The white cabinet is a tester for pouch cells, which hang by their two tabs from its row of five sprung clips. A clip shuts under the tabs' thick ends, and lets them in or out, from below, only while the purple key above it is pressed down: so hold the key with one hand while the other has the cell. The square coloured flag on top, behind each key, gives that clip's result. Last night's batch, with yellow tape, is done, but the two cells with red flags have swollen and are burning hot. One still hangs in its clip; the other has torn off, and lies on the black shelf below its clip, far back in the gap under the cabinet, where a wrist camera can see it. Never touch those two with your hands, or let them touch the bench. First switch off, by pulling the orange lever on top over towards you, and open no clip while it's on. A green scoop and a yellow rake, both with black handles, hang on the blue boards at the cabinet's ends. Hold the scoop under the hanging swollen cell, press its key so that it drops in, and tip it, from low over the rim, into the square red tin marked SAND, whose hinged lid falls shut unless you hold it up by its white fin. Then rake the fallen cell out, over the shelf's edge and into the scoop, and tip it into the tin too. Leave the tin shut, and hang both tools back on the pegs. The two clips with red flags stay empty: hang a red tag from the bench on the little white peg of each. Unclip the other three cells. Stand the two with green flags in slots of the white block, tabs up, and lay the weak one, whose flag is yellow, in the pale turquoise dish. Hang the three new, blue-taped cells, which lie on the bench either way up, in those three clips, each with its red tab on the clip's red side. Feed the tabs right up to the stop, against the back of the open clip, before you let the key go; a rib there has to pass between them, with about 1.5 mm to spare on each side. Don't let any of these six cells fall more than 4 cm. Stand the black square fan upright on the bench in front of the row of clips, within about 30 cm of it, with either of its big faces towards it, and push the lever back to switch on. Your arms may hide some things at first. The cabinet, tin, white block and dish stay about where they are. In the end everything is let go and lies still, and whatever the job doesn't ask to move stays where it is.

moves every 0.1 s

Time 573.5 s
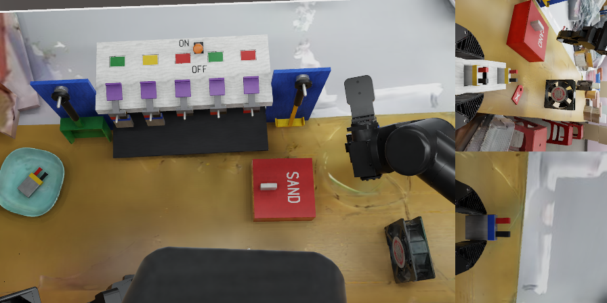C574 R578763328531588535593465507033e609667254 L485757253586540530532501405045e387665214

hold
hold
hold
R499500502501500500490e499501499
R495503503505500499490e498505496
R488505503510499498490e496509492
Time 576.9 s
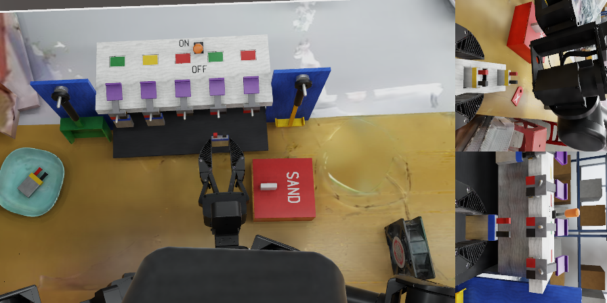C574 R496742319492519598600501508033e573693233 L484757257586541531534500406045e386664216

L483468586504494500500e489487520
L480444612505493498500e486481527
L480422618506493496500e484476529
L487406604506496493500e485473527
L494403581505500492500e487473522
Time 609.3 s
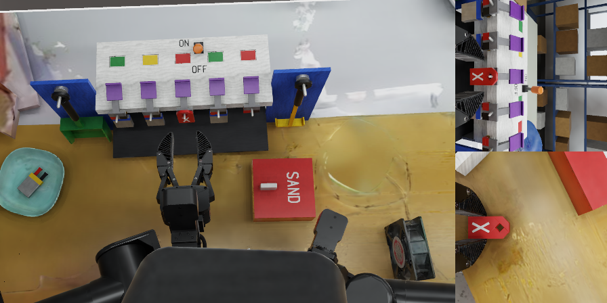C574 R536774253500600500592500460029e611672237 L481720316493528596600501507041e408684223

R500485500
R499484502
R499484503
R499484503
R499490503
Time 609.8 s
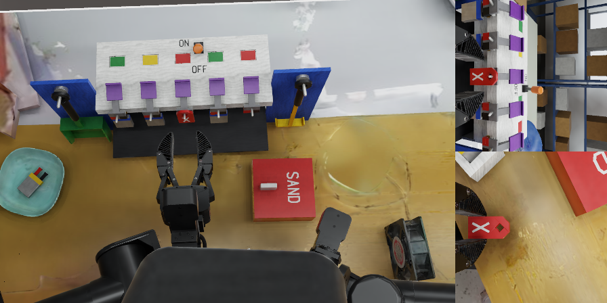C574 R536767252500600499592500461029e613670238 L481720316493528596600501507041e408684223

R500496503e500498506
R500499503e499499506
hold
hold
hold
R498499503501500500490e499501500
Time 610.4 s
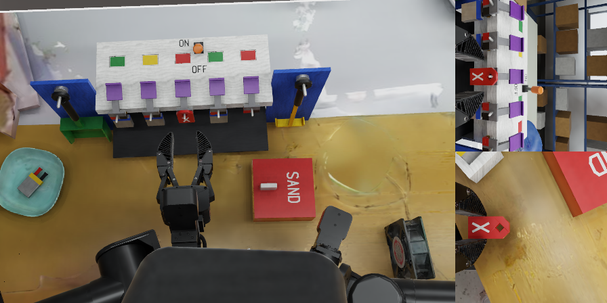C574 R536767253500600500592500460029e613670239 L481720316493528596600501507041e408684223

R494499508504499501490e498503499
R488498517508498503490e496505497
R483497524510497504490e494507496
R478494531513496504490e492509495
R474491537516495505490e490511494
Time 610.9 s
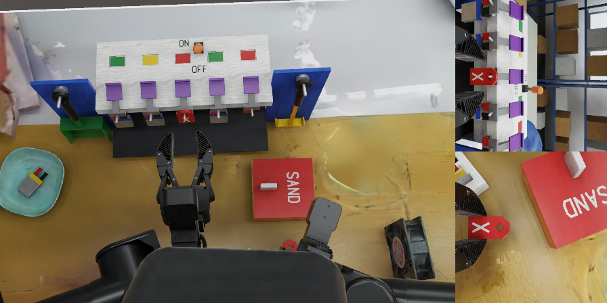C574 R528764265494598518594512467029e611673237 L481720316493528596600501507041e408684223

R472488540518495505490e490511492
R473485543520495505490e489512490
R472481544522495504490e488513489
R475478544523495503490e487513487
R476475542523495502490e486513486
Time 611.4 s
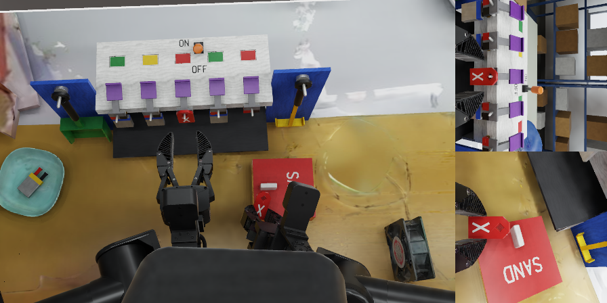C574 R515754289485583554595527485029e604679232 L481720316493528596600501507041e408684223

R482473541523496500490e486512485
R485472538522497498490e485512485
R490472535521498496490e485511484
R493473532521498495490e485510483
R497475528520498494490e486509483
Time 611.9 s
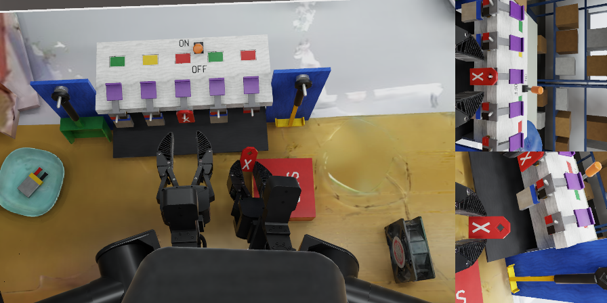C574 R509738308485555582597523502029e597684225 L481720316493528596600501507041e408684223

R500478524517499493490e487507484
R503481521515500492490e487507485
R505483518514501492490e488506485
R506487513512501492490e489505486
R506491510509501492490e491503488
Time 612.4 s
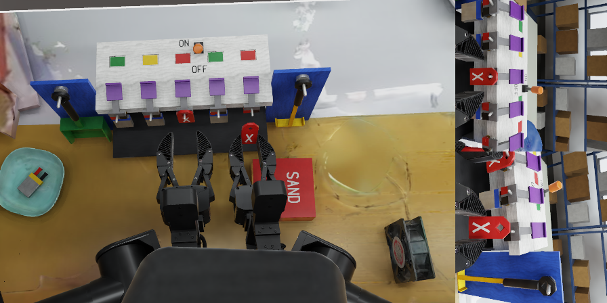C574 R510728317491534594600507507029e591687219 L481720316493528596600501507041e408684223

R506494508507501493490e493502491
R506495506505501495490e495502493
R504499503503501497490e497501495
R502501501e498500498
hold
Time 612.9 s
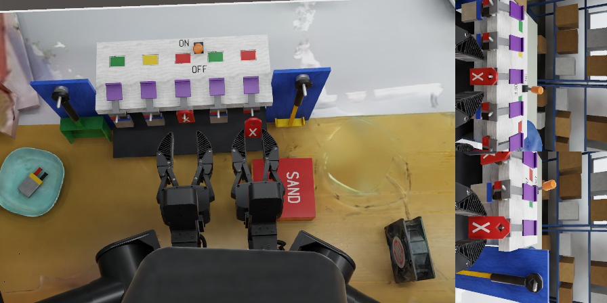C574 R512726319494528596600501506029e588688216 L481720316493528596600501507041e408684223

hold
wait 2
R500501503
R500502505
R500502507
R500502507499499500490
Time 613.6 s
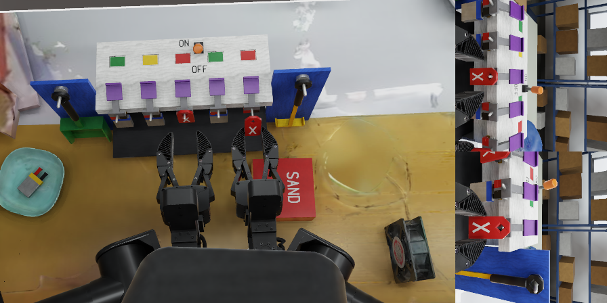C574 R512727321494529596600500506029e588688217 L481720316493528596600501507041e408684223

R500501504
R501499503
R500500504
R500502506
R500503507
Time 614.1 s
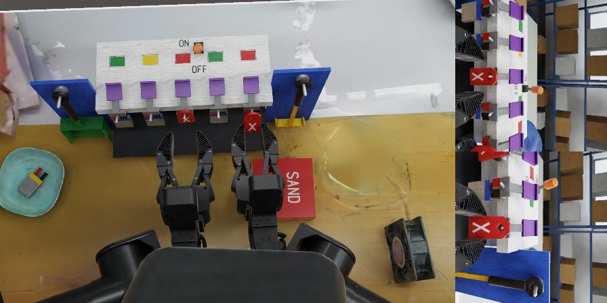C574 R511728322493529595600500507029e588689218 L481720316493528596600501507041e408684223

R499503507
R499502508
R500502508
R501501506
R500500503
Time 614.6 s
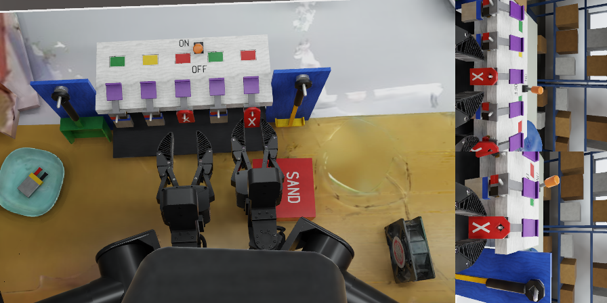C574 R511729325493529595600500507029e586689220 L481720316493528596600501507041e408684223

R500500501
R500502501
R500502501500500500514
R500500501500500500513
R500499501501500500511
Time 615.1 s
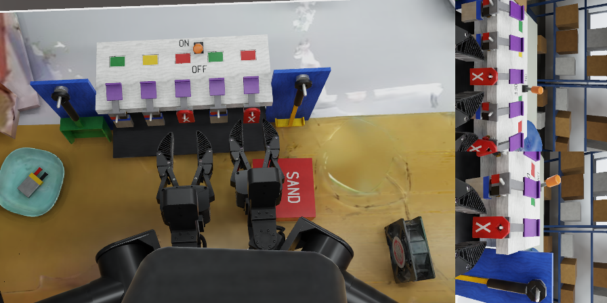C574 R511729325493529595600500507038e586689220 L481720316493528596600501507041e408684223

R500499500501500500505
hold
hold
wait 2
R500499495
R501497491
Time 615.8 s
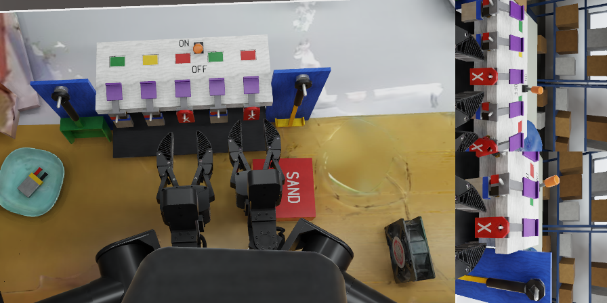C574 R511729324494528596600500507040e586689219 L481720316493528596600501507041e408684223

R501498492
R501498493
R501497492
R501497491
R501494492
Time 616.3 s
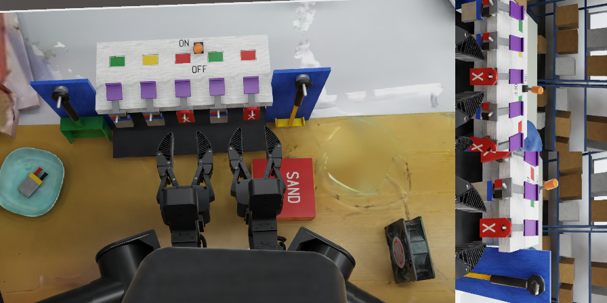C574 R512727320494528596600500507040e588688217 L481720316493528596600501507041e408684223

R501489493
R500490495
R500490496
R501489496
R501486496
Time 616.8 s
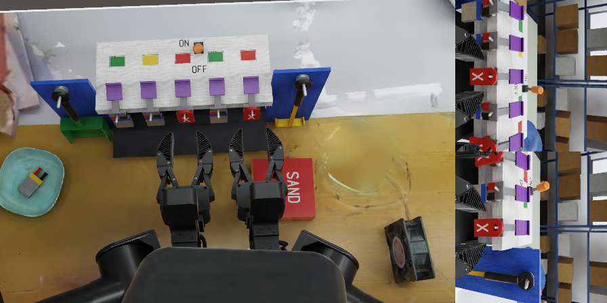C574 R512722318494528596600500507040e590687216 L481720316493528596600501507041e408684223

R500492497
R500498498
hold
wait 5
R501501500499500500500e500500498
R505504500498500501500e500499493
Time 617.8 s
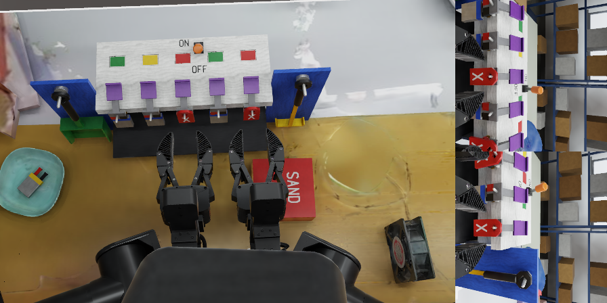C574 R512721317493529595600500507040e591687215 L481720316493528596600501507041e408684223

R511507500496501502500e501498485
R518512499494502503500e501496477
R525516497493502504500e501493470
R535520494493503504500e502489463
R544522491492503503500e503485459
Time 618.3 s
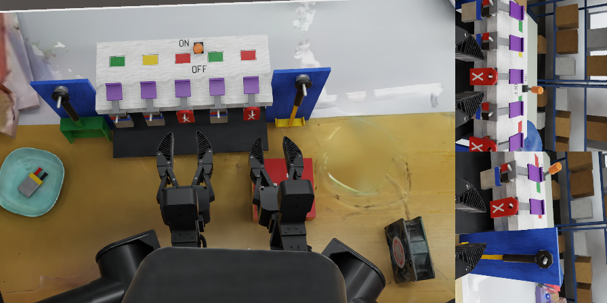C574 R522728315492539592600508506040e591683201 L481720316493528596600501507041e408684223

R551524486491503502500e504480456
R559524481491504501500e504475454
R565523475491503500500e504470453
R570520469491502498500e505464454
R573516464491501496500e506460456
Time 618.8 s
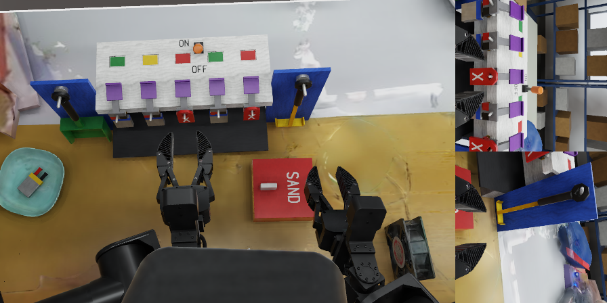C574 R550739302492552585599510503040e593669180 L481720316493528596600501507041e408684223

R572512460491500496500e505456460
R570506457492499495500e505454464
R566501456492498494500e504452469
R559496458492496494500e504453475
R551492462492496494500e503456480
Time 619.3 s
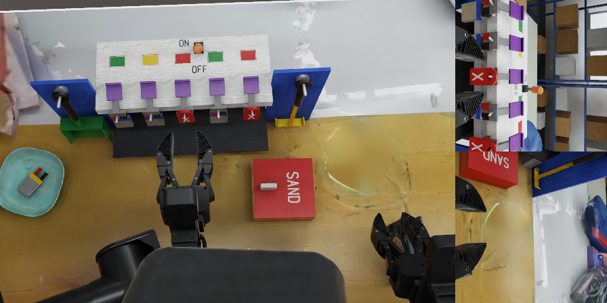C574 R579740281492564576600504507040e594648164 L481720316493528596600501507041e408684223

R543491466493496495500e502461485
R533490472494496496500e501467489
R526492479496497496500e501475493
R515494488498498498500e500485496
R507497495e500494498
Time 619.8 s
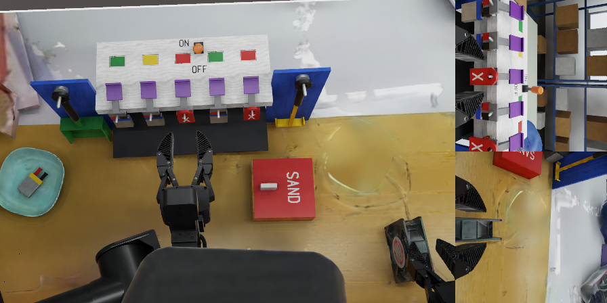C574 R591737269491571570599501513040e595635160 L481720316493528596600501507041e408684223

R503498500
R501499501
hold
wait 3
R501504501500500500524
R501510501500500499524
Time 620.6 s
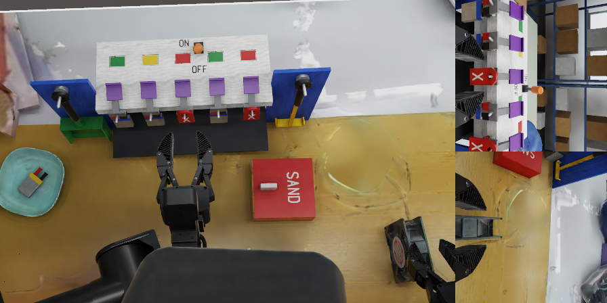C574 R591738269491571570599500513051e595635160 L481720316493528596600501507041e408684223

R500513501500500500519
R499513502500500500508
R500513502
R500512502
R500513501
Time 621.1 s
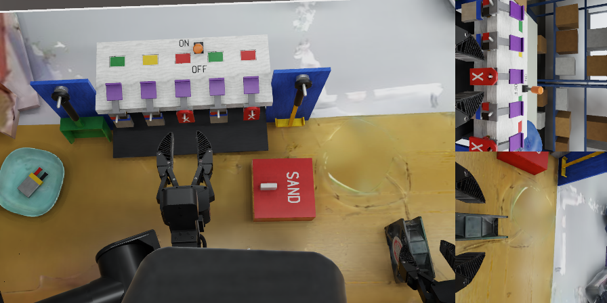C574 R592744270491571570599500513064e595640162 L481720316493528596600501507041e408684223

R499513501
R499513500
R499513500
R499508500
R499507501
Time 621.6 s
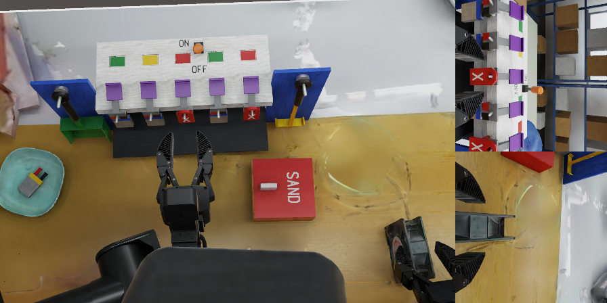C574 R591749270491571570599500512064e595644163 L481720316493528596600501507041e408684223

R500509501
R500508500
R499504500
hold
hold
hold
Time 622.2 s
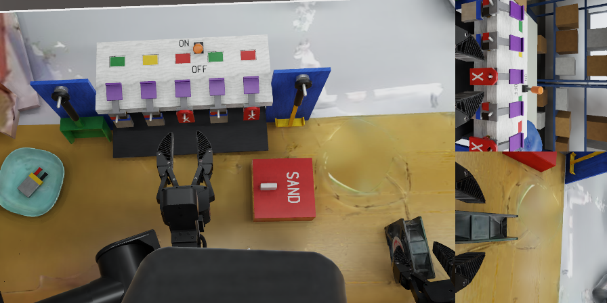C574 R591751270491571570599500513064e595646164 L481720316493528596600501507041e408684223

R500501500500500500460
R500500500500500500460
R500500500500500500468
R500500500500500500486
R500500500500500500487
R500500500500500500487
R500500500500500500487
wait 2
R500494500
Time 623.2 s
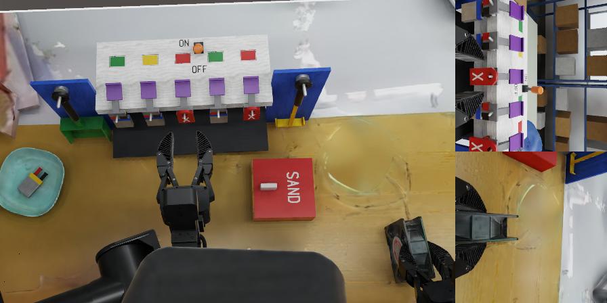C574 R591752270491571570599500513038e595645163 L481720316493528596600501507041e408684223

R500488500
R501484501
R501481504
R501481503
R500482503
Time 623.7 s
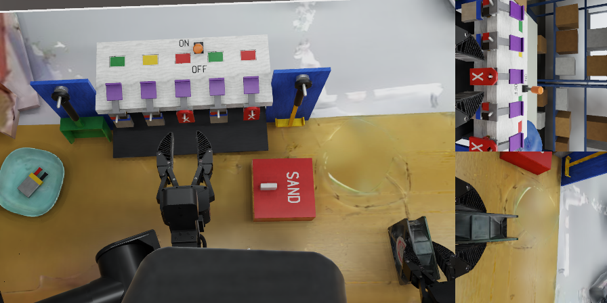C574 R591745269491571569599500513038e595641162 L481720316493528596600501507041e408684223

R500488503
R500494503
R501497502
R501497503
R501497503
R501497503
R501497503
R501497503
R500497502
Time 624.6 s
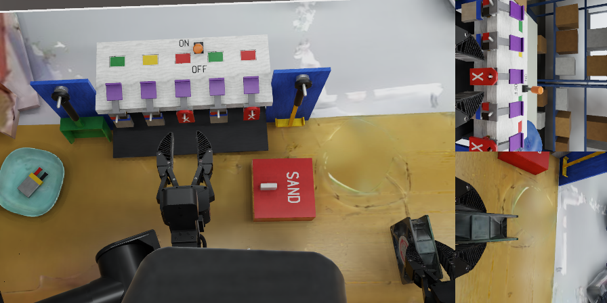C574 R592743269491571570599500513038e595639162 L481720316493528596600501507041e408684223

R499498502
hold
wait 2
L500497504500503500500e493496503
L501488512499510498500e478485511
L502475518498518496500e461471519
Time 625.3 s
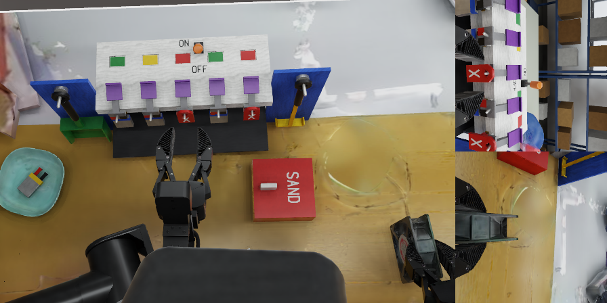C574 R592743270491571570599500513038e595639162 L482718318504530595600498496041e403680225

L503462517497523495500e452458521
L505456509497523495500e453451518
L506457501498519495500e463455512
L506470496498513497500e477469506
L503486497499506499500e490486502
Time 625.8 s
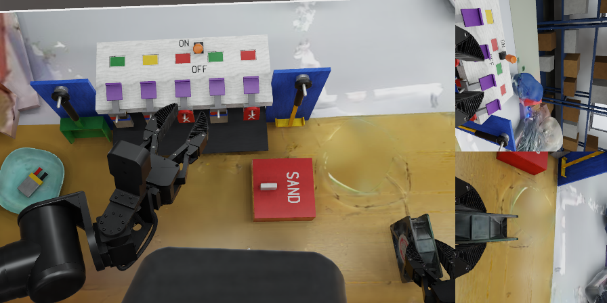C574 R591743270491571570599500513038e595639161 L485702320535534587593490466041e385662233

L501495500
hold
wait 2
L501500503e501501501
L503501510502504502500e502501504
L505504521503508504500e503502508
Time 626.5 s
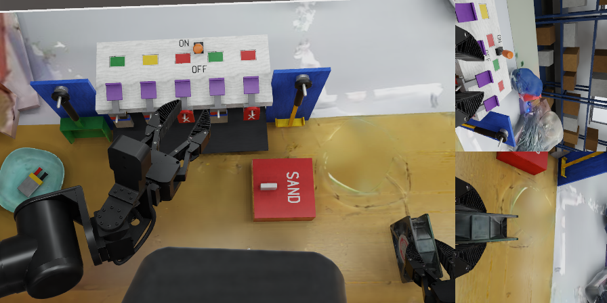C574 R591743270491571570599500513038e595639161 L486702323540533585592492461041e385661234

L504505531503510506500e504502512
L502505538502511506500e505502515
L498504541501511506500e505502516
L493504542500511506500e505501517
L490502540499510505500e505500517
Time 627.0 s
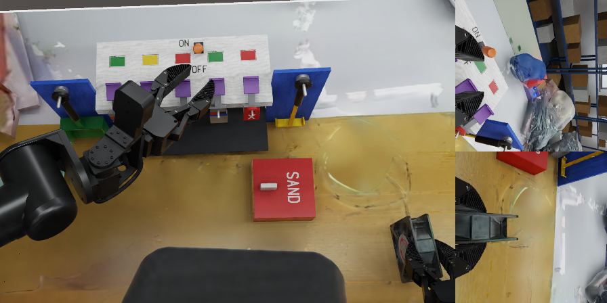C574 R591743270491571570599500513038e595639161 L488705340554537575581501441041e388662241

L488500537498508504500e505500516
L488498530497506502500e505499514
L490496522497504501500e503499511
L493497514498502501500e502499506
L497498507e501500503
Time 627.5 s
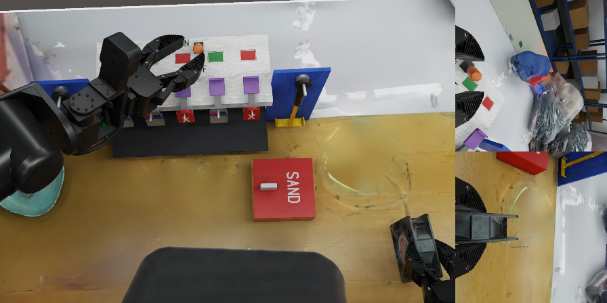C574 R591743270491571570599500513038e595640162 L484704351560542568575501434041e390661246

L499500502
hold
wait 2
R484498507502497504490e500506502
R443492525505491512490e498522507
R399479543510483521490e496540515
